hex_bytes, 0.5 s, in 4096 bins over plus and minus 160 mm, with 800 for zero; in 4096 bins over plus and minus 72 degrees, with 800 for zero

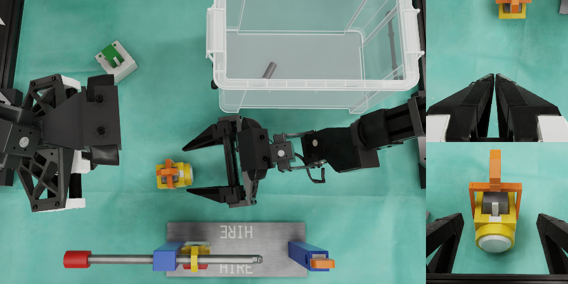R -37 621 71, -95 31 -11, -12 0 99, 63. L -159 476 77, 31 95 3, 11 0 -99, 0. Camera 687, -1 98 19, 100 1 0

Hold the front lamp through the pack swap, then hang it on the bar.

74D7CE8A28047C180502590E87794C7FE80A800FFF
